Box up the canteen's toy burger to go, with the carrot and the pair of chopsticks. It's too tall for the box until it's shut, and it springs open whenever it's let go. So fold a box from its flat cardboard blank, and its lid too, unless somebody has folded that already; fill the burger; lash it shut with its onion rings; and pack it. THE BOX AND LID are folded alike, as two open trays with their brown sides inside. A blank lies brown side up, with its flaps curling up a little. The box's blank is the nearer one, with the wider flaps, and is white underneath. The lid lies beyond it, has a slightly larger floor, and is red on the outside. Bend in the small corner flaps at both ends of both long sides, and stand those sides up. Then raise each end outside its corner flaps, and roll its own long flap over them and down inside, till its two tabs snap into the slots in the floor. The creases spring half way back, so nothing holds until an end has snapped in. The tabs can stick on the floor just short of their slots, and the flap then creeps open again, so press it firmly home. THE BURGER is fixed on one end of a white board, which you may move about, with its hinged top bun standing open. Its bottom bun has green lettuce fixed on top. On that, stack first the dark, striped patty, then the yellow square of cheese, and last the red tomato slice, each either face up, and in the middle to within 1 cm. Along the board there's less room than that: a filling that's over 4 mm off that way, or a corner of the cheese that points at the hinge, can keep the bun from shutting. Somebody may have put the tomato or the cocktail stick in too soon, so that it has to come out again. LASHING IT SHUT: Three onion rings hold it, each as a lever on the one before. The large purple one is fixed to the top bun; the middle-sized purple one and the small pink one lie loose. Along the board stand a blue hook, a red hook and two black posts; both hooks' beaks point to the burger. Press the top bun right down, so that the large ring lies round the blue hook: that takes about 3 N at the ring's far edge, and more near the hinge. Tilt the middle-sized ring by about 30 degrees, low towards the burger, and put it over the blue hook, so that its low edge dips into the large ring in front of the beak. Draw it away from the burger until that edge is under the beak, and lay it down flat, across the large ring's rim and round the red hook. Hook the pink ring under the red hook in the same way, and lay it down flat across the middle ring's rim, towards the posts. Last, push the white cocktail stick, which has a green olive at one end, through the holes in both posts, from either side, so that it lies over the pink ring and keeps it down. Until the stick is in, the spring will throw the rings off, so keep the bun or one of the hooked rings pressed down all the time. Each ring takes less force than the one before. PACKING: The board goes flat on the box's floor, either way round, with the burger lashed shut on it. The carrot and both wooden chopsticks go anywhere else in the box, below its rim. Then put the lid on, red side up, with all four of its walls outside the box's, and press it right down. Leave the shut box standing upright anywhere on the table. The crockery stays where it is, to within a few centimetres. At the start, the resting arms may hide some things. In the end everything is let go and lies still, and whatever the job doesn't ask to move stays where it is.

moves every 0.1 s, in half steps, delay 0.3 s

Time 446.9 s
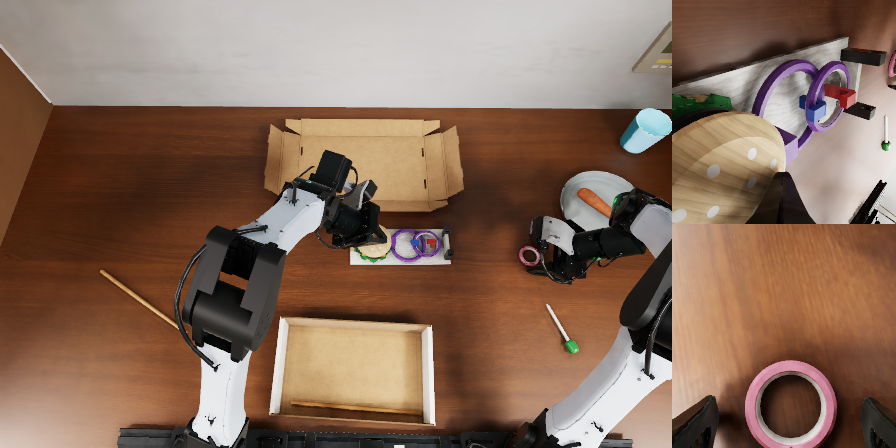C564 R602716333446583516529500596071 L528704340571570496570429498000

L478522509501494510500
L478522507501494512500
L478522509501494512500
R500502500498500498494 L478522507501494510500
R500502500498500498494 L478522509501494510500
R500502500498500498488 L478522507501494512500
R502502498500500498488 L478522509501494512500
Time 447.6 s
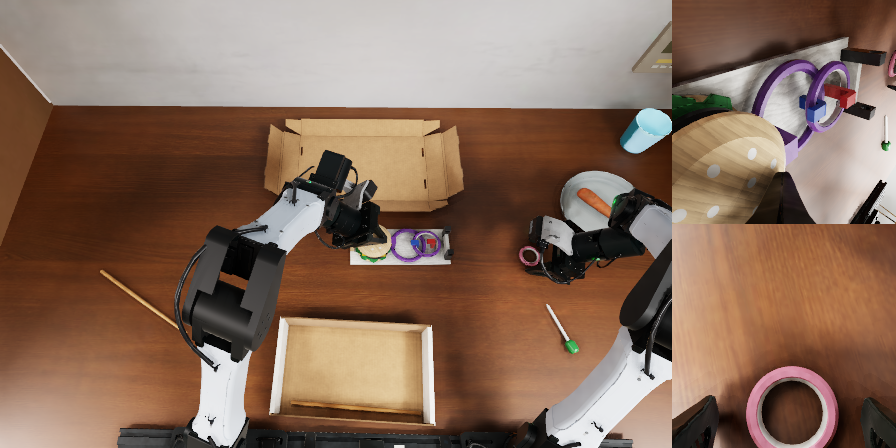C564 R601716333445582516529501596070 L528704340571570496570429498000

R504502498500500498488 L478522507501494510500
R504502496498500498488 L478522509501494510500
R504502496498500498488 L478522507501494512500
R506502498500500498488 L478522507501494512500
R504502498498500498488 L478522509501494510500
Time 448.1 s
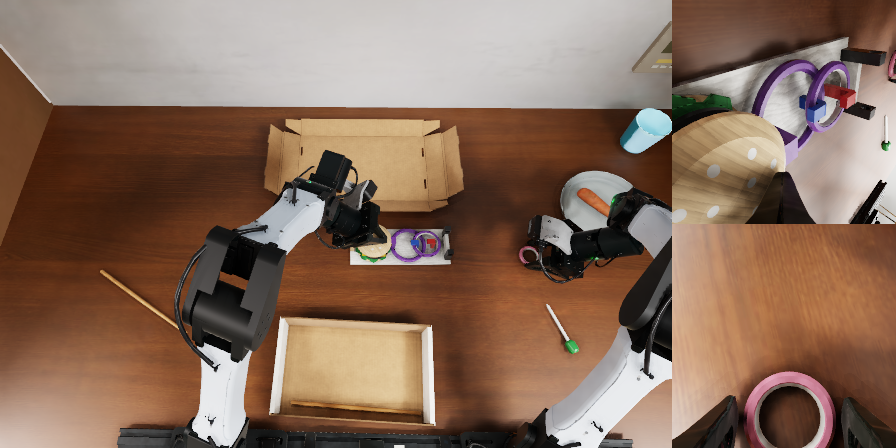C564 R601716333445582516529500596050 L528704340571570496570429498000

R504502498498500498488 L478522509501494510500
R504502498500500498494 L478522507501494512500
R504502498500500498494 L478522507501494512500
R492460498500500498494 L478522509501494510500
R480418501500500498504 L478522509501494510500
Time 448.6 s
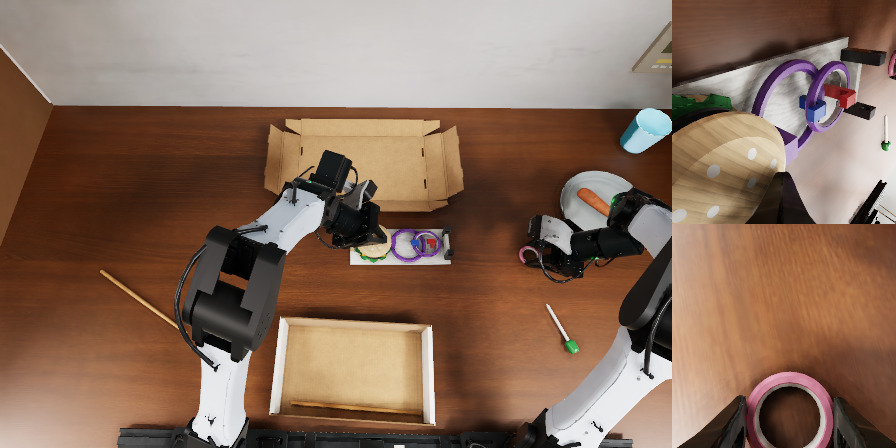C564 R601716333445582517529500596043 L528704340571570496570429498000

R470390506 L478522507501494512500
R466372528512500495500 L478522507501494512500
R454384541517496487500 L478522509501494510500
R442404545517490477500 L478522509501494510500
R428430538512486473500 L478522507501494512500
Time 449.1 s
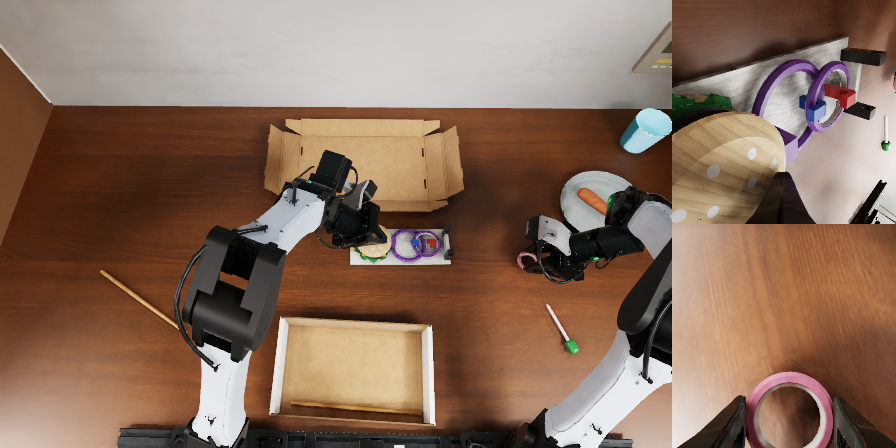C564 R597710329444583509528509596043 L528704340571570496570429498000

R422444537510486469500 L478522507501494512500
R438452534512490473500 L478522509501494510500
R438454534512490471500 L478522509501494510500
R436454532510490471500 L478522507501494512500
R438454534513492475500 L478522507501494512500
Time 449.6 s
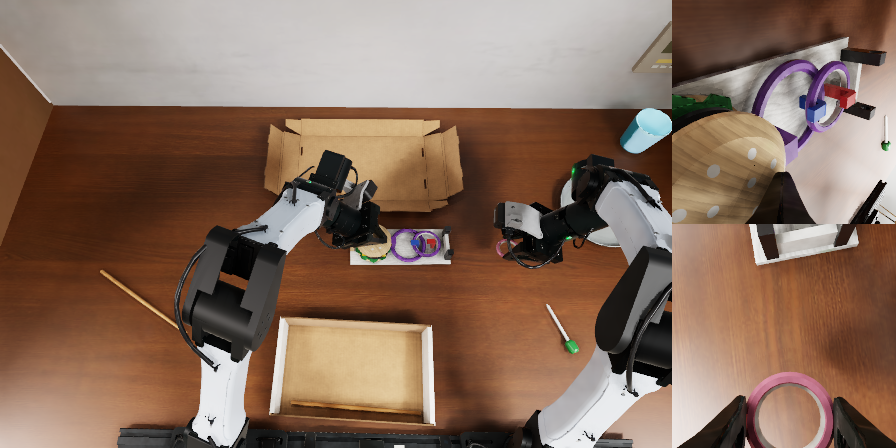C564 R581701332458591501516506598043 L528704340571570496570429498000

R434450540515490475500 L478522509501494510500
R432450540514490473500 L478522509501494510500
R436452540515490475500 L478522507501494512500
R440466531511494481500 L478522507501494512500
R451478527507498486500 L478522509501494510500
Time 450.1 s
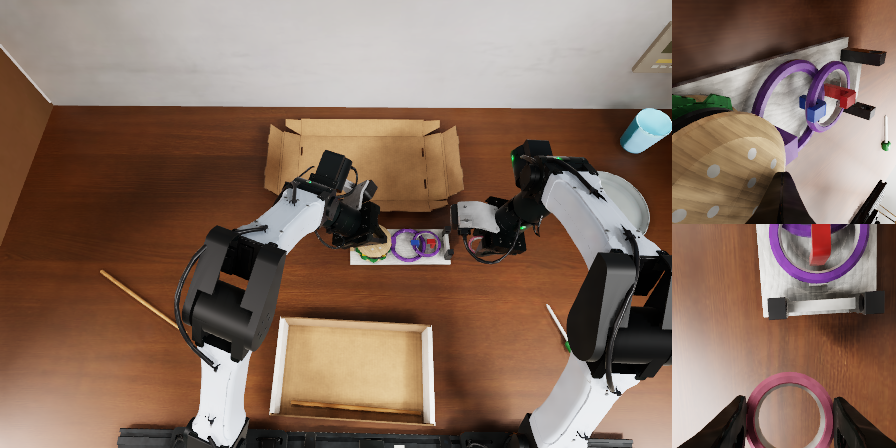C564 R570701334475597497507505600043 L528704340571570496570429498000

R455486523505498490500 L478522509501494510500
R459484522506498494500 L478522507501494512500
R465484522506500500500 L478522507501494512500
R469482522508502504500 L478522509501494512500
R471484520506502504500 L478522509501494510500
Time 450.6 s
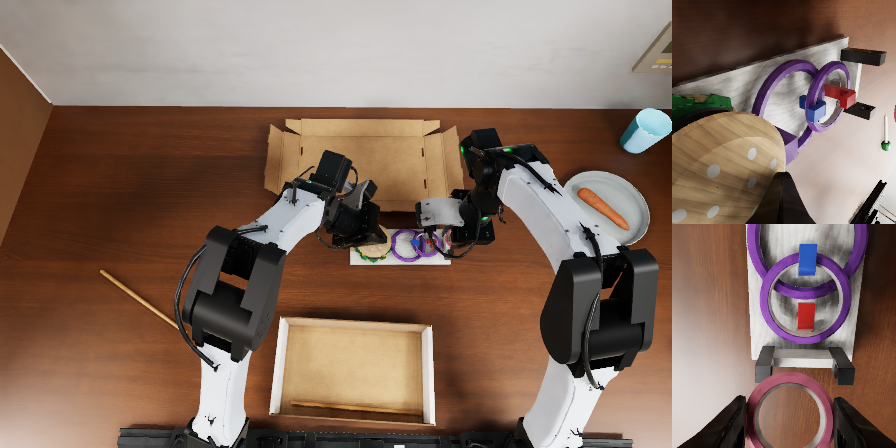C564 R559699336489599497501503600043 L528704340571570496570429498000

R469484518506502506500 L478522509501494510500
R467486520508500506500 L478522507501494512500
R467484520508500508500 L478522507501494512500
R469484518508500508500 L478522509501494510500
R473484520508500508500 L478522509501494510500
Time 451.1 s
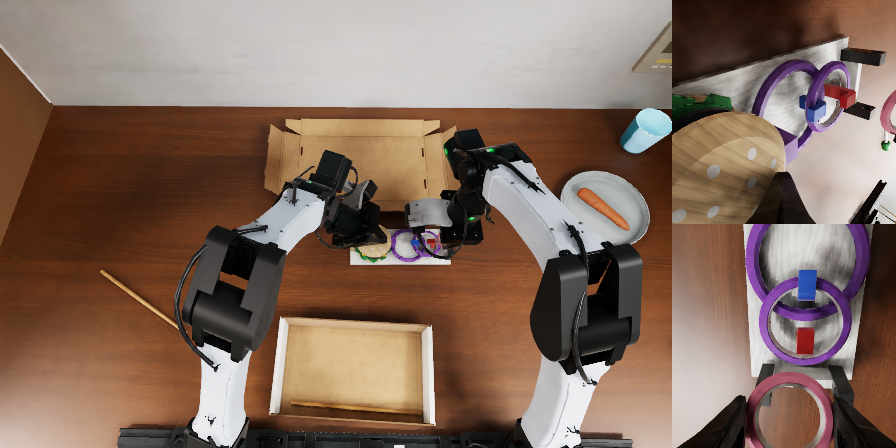C564 R556700336492600496501504600043 L528704340571570496570429498000

R479484519506500508500 L478522507501494512500
R481484517506500508500 L478522507501494512500
R483482519506500508500 L478522507501494510500
R481480519508500508500 L478522509501494510500
R481480519508500508500 L478522507501494512500
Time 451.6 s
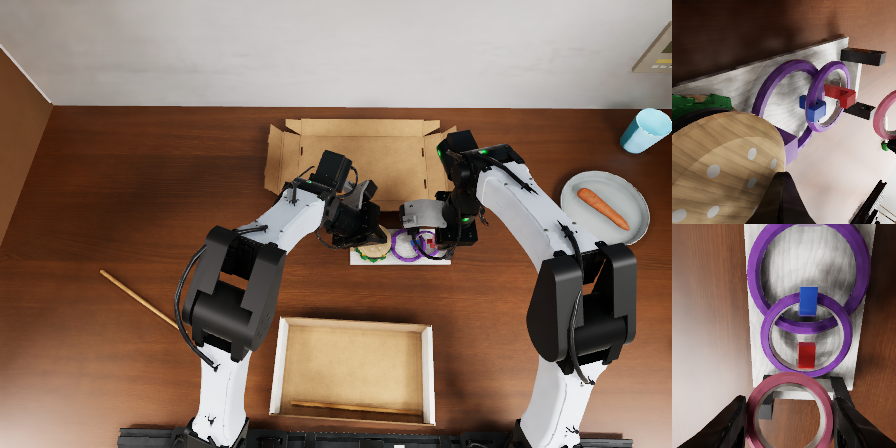C564 R554701336492600496502504600043 L528704340571570496570429498000

R483482517506498508500 L478522507501494512500
R487484513504498506500 L478522507501494512500
R490490507502500506500 L478522509501494510500
R494498498 L478522509501494510500
R496500496 L478522507501494512500
